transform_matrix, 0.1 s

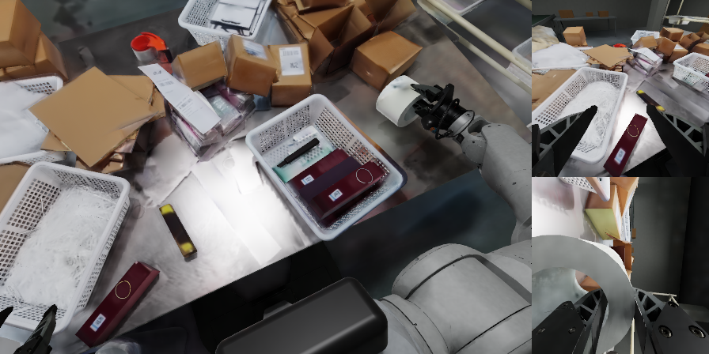R 440 -616 179, 98 12 -18, 18 2 98, 27. L 256 407 283, 76 -31 -57, -37 -93 1, 82. Camera 117 6 808, 36 -16 -92, -41 -91 0
right matrix: -0.123 0.180 0.976 0.440 0.992 0.022 0.121 -0.616 0.000 0.983 -0.182 0.179; gripper: 0.027
left matrix: 0.533 -0.372 0.760 0.256 -0.205 -0.928 -0.311 0.407 0.821 0.010 -0.571 0.283; gripper: 0.082

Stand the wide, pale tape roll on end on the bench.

right matrix: -0.124 0.177 0.976 0.442 0.992 0.024 0.122 -0.616 -0.002 0.984 -0.179 0.190; gripper: 0.000
